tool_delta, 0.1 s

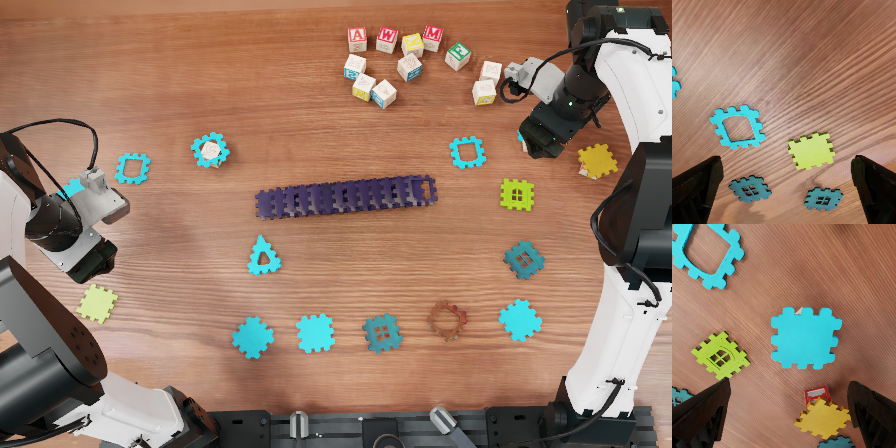R 307 804 407, 0 100 0, 69 1 72, 81. L -391 802 223, -1 100 -2, 76 0 -65, 79. Camera 887, -3 95 31, 100 3 0

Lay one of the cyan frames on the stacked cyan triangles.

R500500500500500500499 L488484499500501487501
